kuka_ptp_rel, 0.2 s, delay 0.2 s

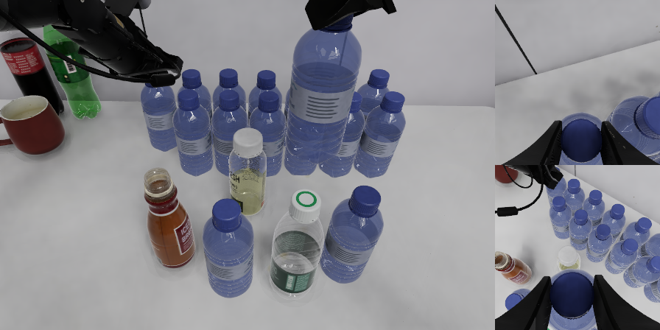R joints 37 82 -87 -1 56 -2, 320 -85 344, 55 41 -73, 59 -81 0, 29. L joints -18 120 -100 0 32 1, 546 148 153, 63 -19 -75, -30 -95 0, 29. Camera 34 -16 440, 72 0 -70, 1 -100 1

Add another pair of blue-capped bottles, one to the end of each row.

R: PTP_REL {A1 0.17, A2 0.01, A3 0.00, A4 -0.21, A5 -0.19, A6 0.01}
R: GRIP(10.2)
L: PTP_REL {A1 0.00, A2 0.05, A3 -0.10, A4 0.01, A5 0.06, A6 0.01}
L: GRIP(10.5)
